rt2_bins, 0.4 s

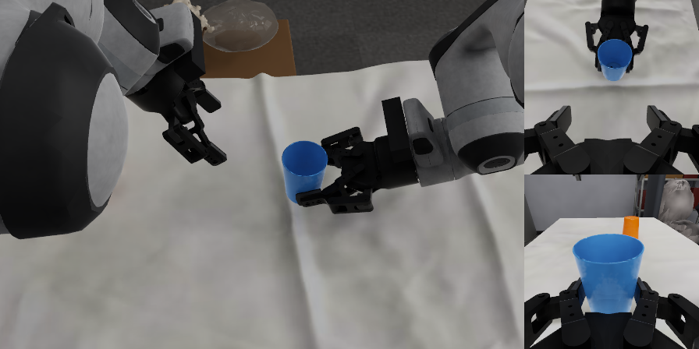R 539 -58 81, 4 95 -31, 100 -4 -1, 53. L 544 66 192, 2 -55 -83, -100 -3 0, 85. Camera -119 57 946, 61 -5 -79, -8 -100 0

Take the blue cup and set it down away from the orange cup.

0 124 81 126 128 128 128 217 128 138 147 128 128 128 0
